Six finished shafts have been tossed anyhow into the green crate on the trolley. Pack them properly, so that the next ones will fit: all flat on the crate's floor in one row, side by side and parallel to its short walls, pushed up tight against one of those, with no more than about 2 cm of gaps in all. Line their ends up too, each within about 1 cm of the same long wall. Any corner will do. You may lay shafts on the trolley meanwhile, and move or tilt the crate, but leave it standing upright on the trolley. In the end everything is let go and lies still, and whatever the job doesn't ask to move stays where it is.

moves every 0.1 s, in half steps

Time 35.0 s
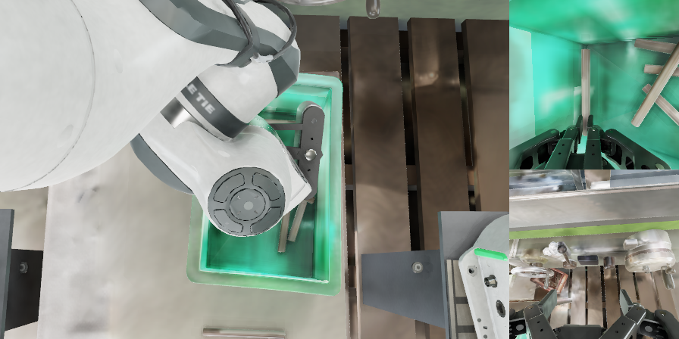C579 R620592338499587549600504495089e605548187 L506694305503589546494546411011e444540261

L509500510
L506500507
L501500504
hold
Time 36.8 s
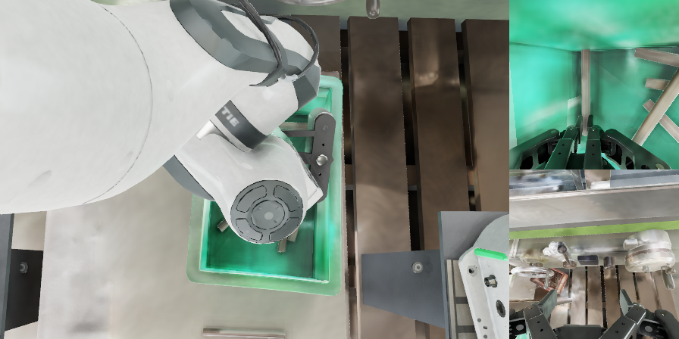C579 R620592338499587549600504495089e605548187 L510700306502588548494548413011e449545260

L501516496
L501512496
L503510495
L505506495
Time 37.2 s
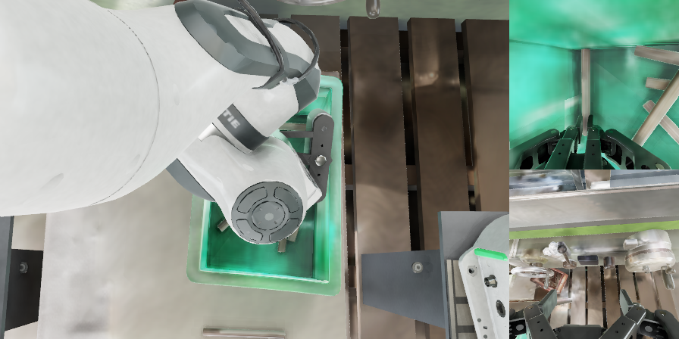C579 R620592338499587549600504495089e605548187 L509701306502588548495548413011e450546260

L505504495
L505504495
L503504495
L503504495
L503504495
L503504495
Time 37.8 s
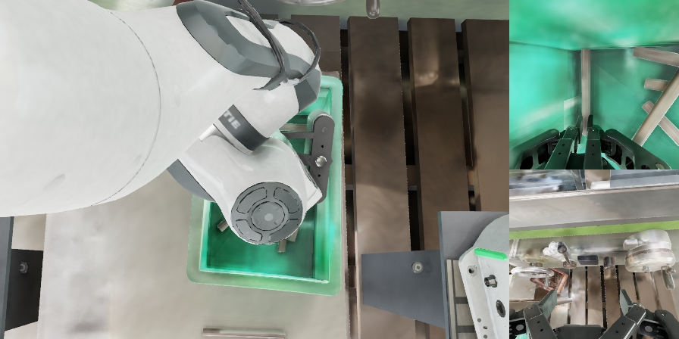C579 R620592338499587549600504495089e605548187 L510701305502588548495548412011e450546260

L503504497
hold
hold
hold
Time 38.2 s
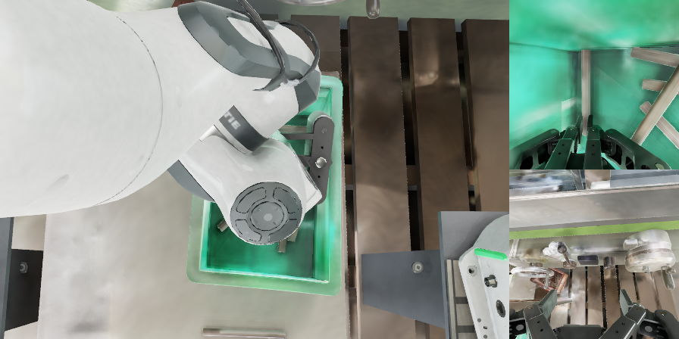C579 R620592338499587549600504495089e605548187 L510702305502588548494548412011e450546260

hold
hold
L499498502498500500514
L499500502498500500509
L492492502498500500509
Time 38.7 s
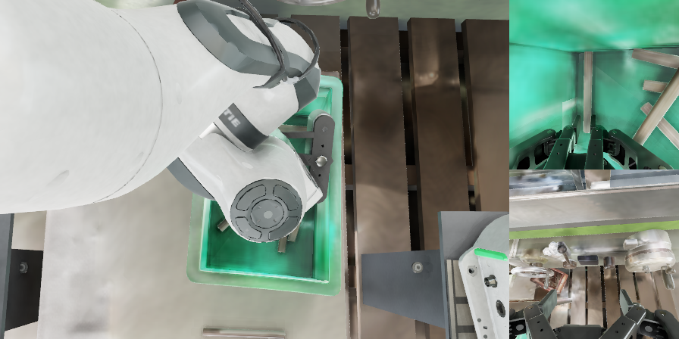C579 R620592338499587549600504495089e605548187 L510702305503588547495547412019e450546261

L486484502
L483474498
L483462496
L482456488492506502513
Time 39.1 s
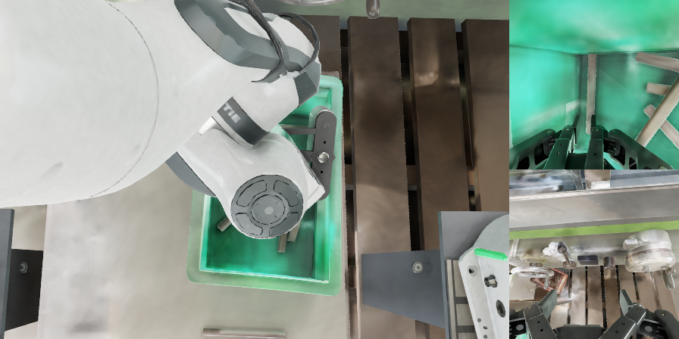C579 R620592338499587549600504495089e605548187 L511700306504588547496547412021e449545261

L478454479486512503513
L473454468477520506510
L469454460471522509500
L470462454468526510500
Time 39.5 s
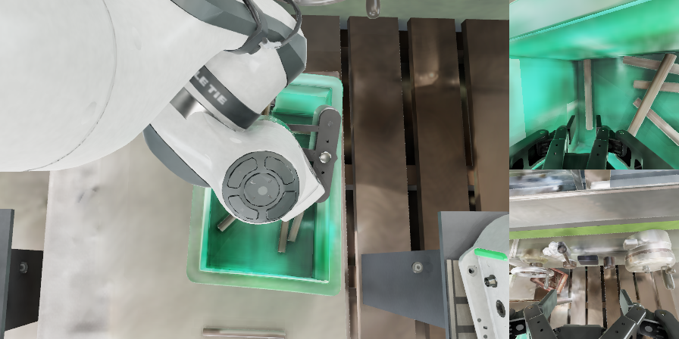C579 R620592338499587549600504495089e605548187 L512696303507591540489540409033e445542264

L473468449466528511500
L478480446466530511500
L482490445466530513500
L482500445466530513500
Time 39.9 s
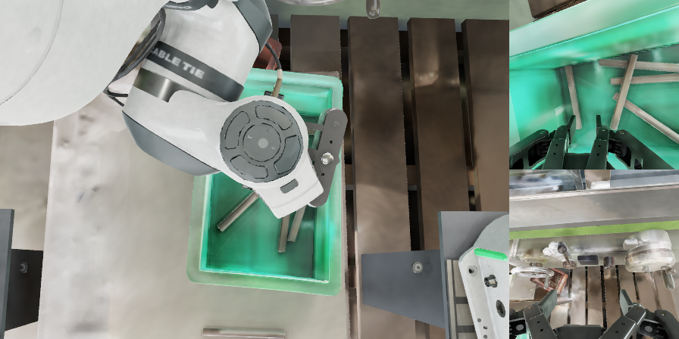C579 R620592338499587549600504495089e605548187 L512693296508597521474523406033e439539272

L481506449470528514500
L477508458476524512500
L475512465481520513500
L471516468483518515500
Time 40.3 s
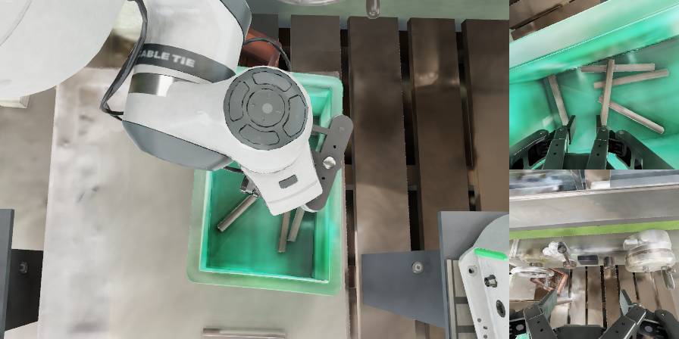C579 R620592338499587549600504495089e605548187 L513693291508599510465512407033e437539277

L471518468484516517500
L473518474487514516500
L471518476487512514500
L472516478489512513500
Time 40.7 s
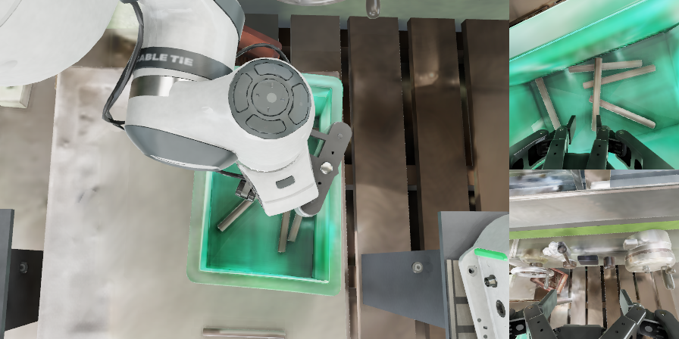C579 R620592338499587549600504495089e605548187 L512694289505600504459506409033e436540280

L471514483489510513500
L474512486493508512500
L477510489495504512500
L479508489496504509500
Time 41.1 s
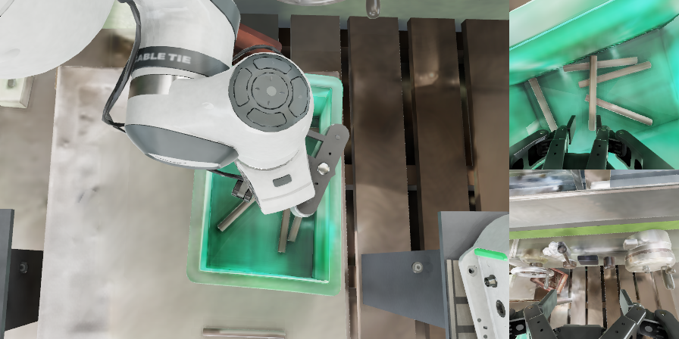C579 R620592338499587549600504495089e605548187 L511695288504600501456503410033e436540282

L481506488496504509500
L481506488496504509500
L483506492496502509500
L488504495497502505500
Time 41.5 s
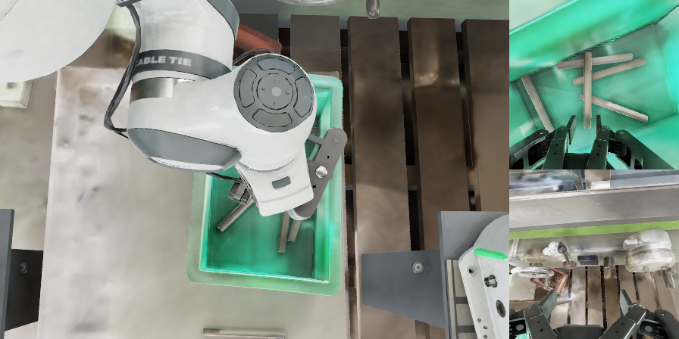C579 R620592338499587549600504495089e605548187 L509696286501600500455501410033e436540282

L493502498
hold
hold
hold
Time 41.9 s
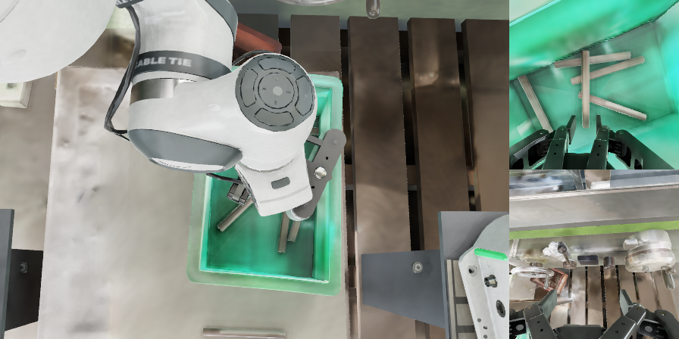C579 R620592338499587549600504495089e605548187 L509696286500600499455499411033e436541282

hold
L504512501
L508520500
L510524499
L511528501
L511528503
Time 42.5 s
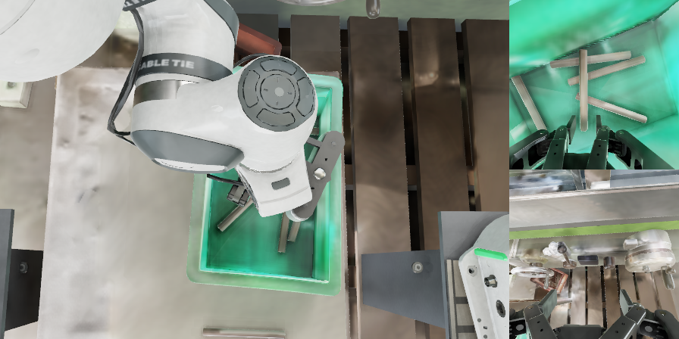C579 R620592338499587549600504495089e605548187 L508699285499600498455498411033e438542283

L510524506
L512522505
L512520507505500497500
L508518508505502497500
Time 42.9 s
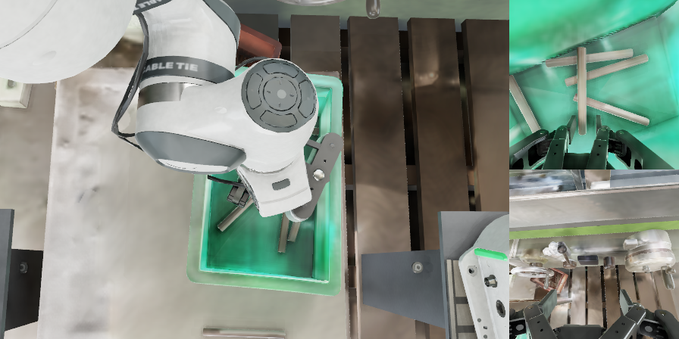C579 R620592338499587549600504495089e605548187 L508702285498600497455497411033e439544284

L504516509505502497500
L504512509505500495500
L506508509505500495500
L508506508507502494500
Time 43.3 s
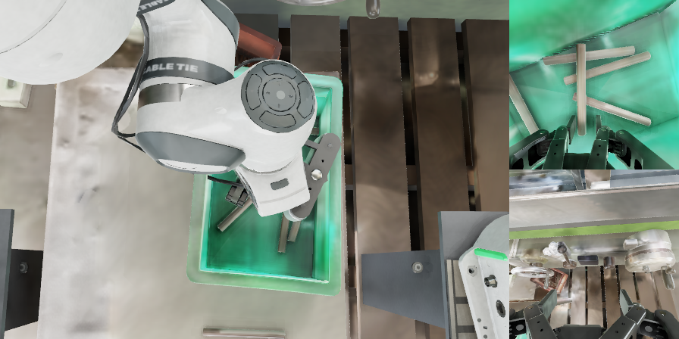C579 R620592338499587549600504495089e605548187 L507703286497600497455496411033e440545284

L510504506507502494500
L510504506505502495500
L510504506505500495500
L507504504505498495500
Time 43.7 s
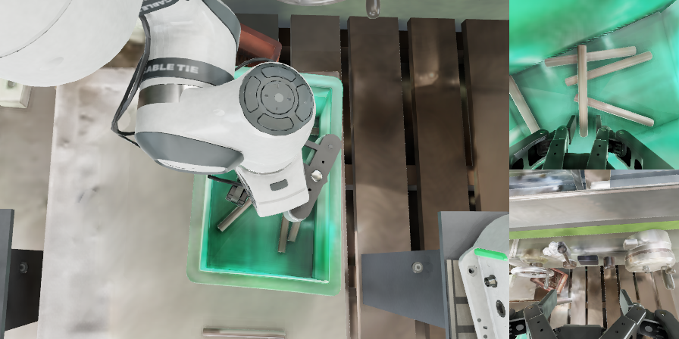C579 R620592338499587549600504495089e605548187 L508703286498600498454498411033e440545284

L505504503
hold
hold
hold
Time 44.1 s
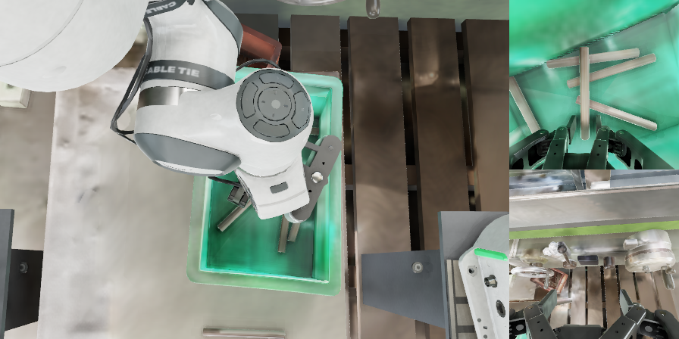C579 R620592338499587549600504495089e605548187 L509704286500600500455500411033e441545283

hold
hold
hold
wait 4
L498498500498500500467
